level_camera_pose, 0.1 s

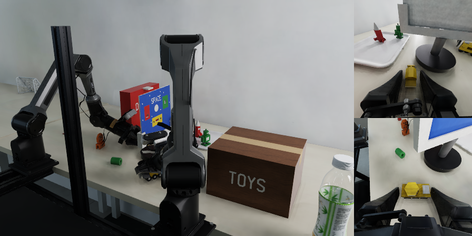R -77 463 865, -42 68 60, 83 1 56, 82. L -133 475 1132, 89 39 -25, -27 0 -96, 43. Camera 491, 0 31 95, 100 0 0
R481616466458568560583501556082 L467619533589539475473500404043

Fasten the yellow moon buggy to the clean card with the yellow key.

R481616467458568560583501556082 L467619533589539475473500404044
